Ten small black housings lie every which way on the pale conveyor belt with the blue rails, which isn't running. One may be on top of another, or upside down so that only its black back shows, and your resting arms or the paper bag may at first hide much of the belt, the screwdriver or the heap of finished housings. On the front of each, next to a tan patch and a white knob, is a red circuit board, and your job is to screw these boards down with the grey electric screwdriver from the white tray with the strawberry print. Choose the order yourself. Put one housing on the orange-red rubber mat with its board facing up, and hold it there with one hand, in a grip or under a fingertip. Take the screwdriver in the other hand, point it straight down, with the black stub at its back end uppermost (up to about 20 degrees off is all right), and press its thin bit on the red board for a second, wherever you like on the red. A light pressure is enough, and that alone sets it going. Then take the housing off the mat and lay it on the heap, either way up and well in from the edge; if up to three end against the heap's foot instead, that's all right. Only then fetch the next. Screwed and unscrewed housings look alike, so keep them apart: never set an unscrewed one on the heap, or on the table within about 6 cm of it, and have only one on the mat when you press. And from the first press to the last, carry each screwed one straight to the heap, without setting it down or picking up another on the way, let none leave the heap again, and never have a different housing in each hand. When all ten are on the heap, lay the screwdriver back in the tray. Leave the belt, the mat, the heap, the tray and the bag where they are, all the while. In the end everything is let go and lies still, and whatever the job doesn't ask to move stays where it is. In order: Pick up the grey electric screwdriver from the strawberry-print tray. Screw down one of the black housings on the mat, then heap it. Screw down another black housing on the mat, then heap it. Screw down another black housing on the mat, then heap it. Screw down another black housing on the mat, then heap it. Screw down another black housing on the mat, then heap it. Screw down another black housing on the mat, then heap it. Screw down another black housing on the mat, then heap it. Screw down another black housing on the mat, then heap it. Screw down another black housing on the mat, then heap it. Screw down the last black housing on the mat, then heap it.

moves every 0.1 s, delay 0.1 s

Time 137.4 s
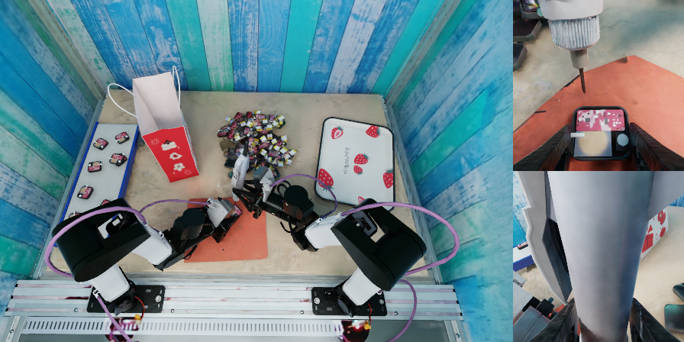C562 R488682333413511548550522584032 L486711324568545558565499424040

R501503499 L492513499498498505500
R501502499 L492513499498498505500
R501503499 L492513499497498505500
R501503499 L492513499497498505500
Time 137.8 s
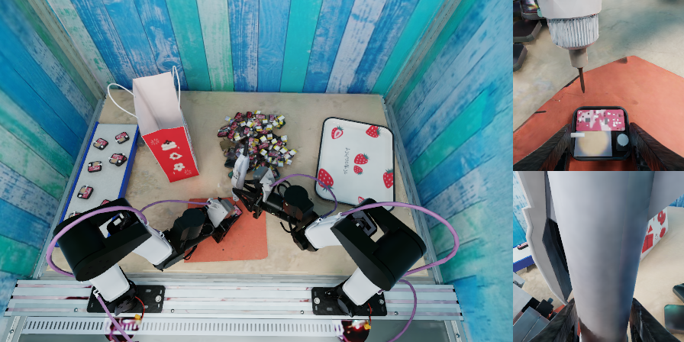C562 R488682333413511548550522584032 L486711324568545558565499424040

R501503499 L492513499497498505500
R501503499 L492513499497498505500
R501503499 L492513499497498505500
R498510498499499498490 L492513500497498505500
R495517496498498498490 L492513500497498505500
R495522496497498498490 L492513499497498505500
R496520497498499498490 L492513499497498505500
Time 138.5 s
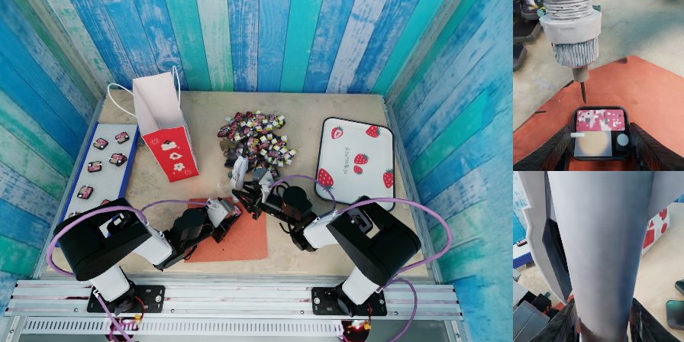C562 R487685333413513547549523584032 L486711324568545558565499424040

R500515497498499498490 L492513499497498505500
R502512497498500498490 L492513499497498505500
R503515495496499496490 L492513499497498505500
R503518494495499495490 L492513499497498505500
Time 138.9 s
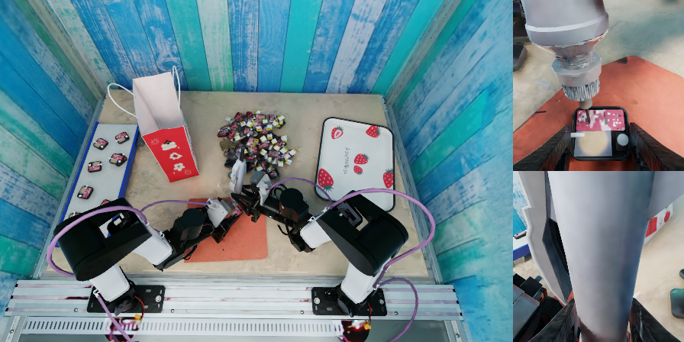C562 R486689332413514547549524584032 L486711324568545558565499424040

R504521494494499494490 L492512499497498505500
R505524493493499494490 L492513499497498505500
R505527492492499493490 L492512499497498505500
R506529491491499492490 L492512499497498505500
R506531491491499492490 L492512499497498505500
R506531491491499492490 L492512500497498505500
R506531491491499492490 L492512500497498505500
R506531491491499492490 L493511500498498504500
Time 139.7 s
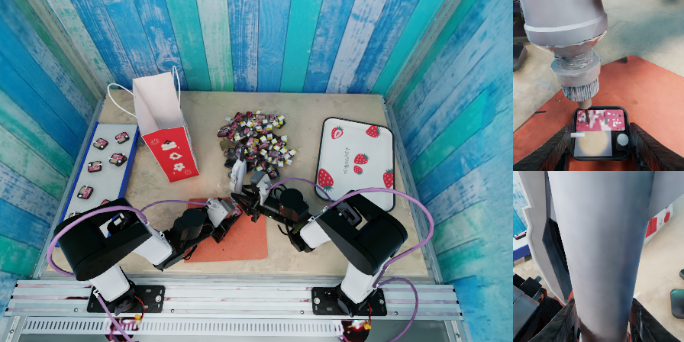C562 R486689332413514547549524584032 L486711324568545558565499424040

R506531491491499492490 L493511500498498504500
R506530491491499492490 L493511500497498504500
R506530491491499492490 L492510500497498504500
R506530491491499492490 L493510500497498504500
